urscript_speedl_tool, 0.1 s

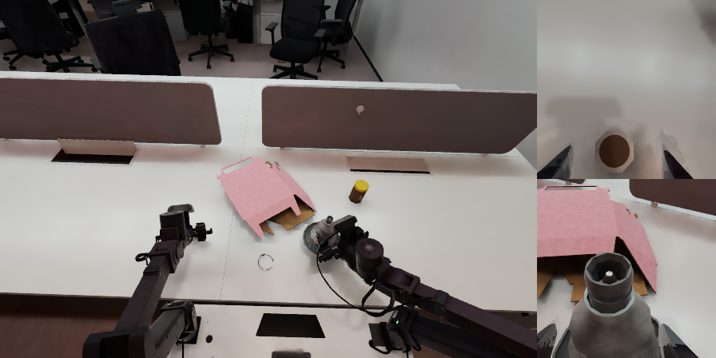R 198 673 351, -40 37 84, 90 -1 43, 70. L -260 744 388, -9 74 66, 99 0 13, 59. Camera 817, 1 77 64, 100 -2 0

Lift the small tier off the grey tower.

speedl(in_tool([-0.003, -0.002, 0.018, 0.00, 0.00, 0.00]), a=5) # right
rq_move(54) # right
speedl(in_tool([0.153, 0.185, -0.083, -0.32, 0.34, 0.35]), a=5) # left
rq_move(83) # left
